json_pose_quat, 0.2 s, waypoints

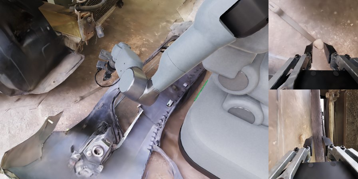R 395 -254 137, 93 35 -14, 16 -2 99, 23. L 572 116 83, 48 1 -87, 37 -91 19, 26. Camera -46 689 954, 37 -53 -76, -82 -57 0
{"right": {"position": [0.395, -0.254, 0.137], "rotation": [0.354, 0.454, 0.604, 0.551], "gripper": 0.023}, "left": {"position": [0.572, 0.116, 0.083], "rotation": [0.048, 0.945, 0.210, 0.246], "gripper": 0.026}}

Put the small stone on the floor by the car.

{"right": {"position": [0.394, -0.257, 0.129], "rotation": [0.350, 0.456, 0.609, 0.546], "gripper": 0.000}, "left": {"position": [0.572, 0.080, 0.083], "rotation": [0.058, 0.956, 0.156, 0.240], "gripper": 0.000}}
